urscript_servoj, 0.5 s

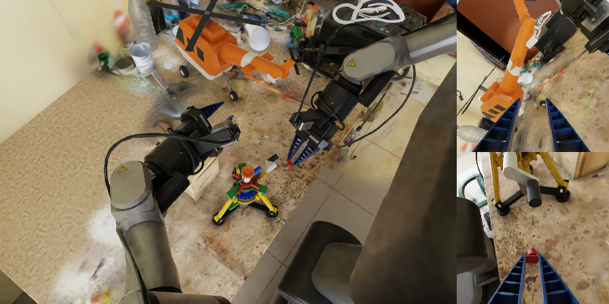R joints 0 -63 39 -99 74 -37 14, 208 -178 44, 11 69 -71, 91 -36 -21, 17. L joints -47 22 -51 -53 -39 -54 65, 394 -113 192, 0 -99 -17, -71 12 -70, 36. Camera 156 215 733, 27 -40 -88, -82 -57 0
servoj([0.0026, -1.1038, 0.6736, -1.7275, 1.2982, -0.6443, 0.2529]) # right
rq_move(211) # right
servoj([-0.8264, 0.3909, -0.8862, -0.9274, -0.6813, -0.9389, 1.1398]) # left
rq_move(163) # left

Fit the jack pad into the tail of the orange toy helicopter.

servoj([0.6159, -0.9468, 0.3539, -1.9797, 1.8566, -0.0857, 0.2470]) # right
rq_move(255) # right
rq_move(162) # left
